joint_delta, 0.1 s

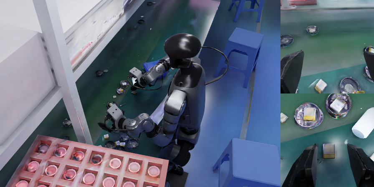R joints -50 -44 60 -27 106 1 -90, 291 -109 47, 61 -18 -78, -27 -96 0, 40. L joints -16 15 34 -50 14 76 -57, 297 215 132, 92 -25 -32, -24 -97 8, 80. Camera -136 872 1047, 26 -66 -70, -93 -37 0

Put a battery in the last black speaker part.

R503503503489496499496499
